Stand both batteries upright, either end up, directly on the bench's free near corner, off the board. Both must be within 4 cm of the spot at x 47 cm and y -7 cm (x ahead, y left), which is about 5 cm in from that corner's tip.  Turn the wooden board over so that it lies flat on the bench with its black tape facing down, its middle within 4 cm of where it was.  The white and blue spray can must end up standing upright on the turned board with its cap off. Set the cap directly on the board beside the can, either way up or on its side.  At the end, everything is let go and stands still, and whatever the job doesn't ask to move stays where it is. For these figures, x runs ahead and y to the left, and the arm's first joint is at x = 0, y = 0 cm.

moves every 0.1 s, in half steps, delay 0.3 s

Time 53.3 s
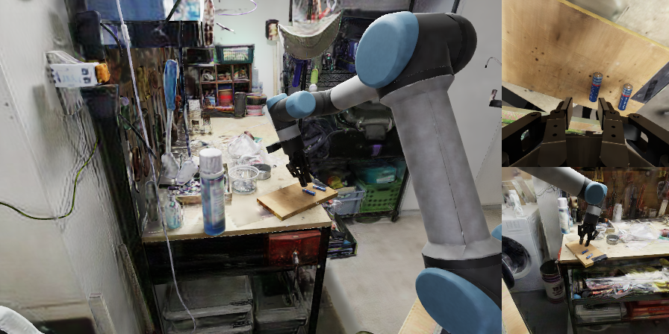C525 R546620471535589471559503580031

R508504504500504496500
R508504502500504494500
R508504504498504494500
R508506502498504494500
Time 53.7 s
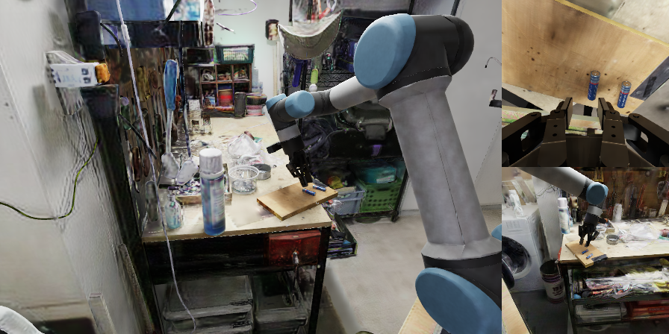C525 R547620471536588470561502579031

R506506502
R504506502
R502506502
R502506502
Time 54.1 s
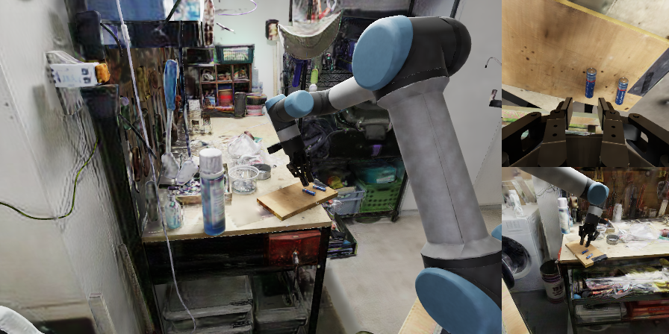C525 R548620472538587469563500577031

R502504500
hold
hold
hold
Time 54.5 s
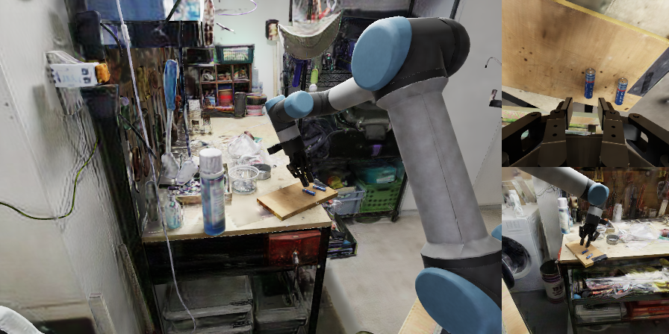C525 R548620472539587468563500577031

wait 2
R500506504500502500500
R498512506500504500500
R496516508
R496514508500504500500
R496512508
R496510506500504500500
R496510506
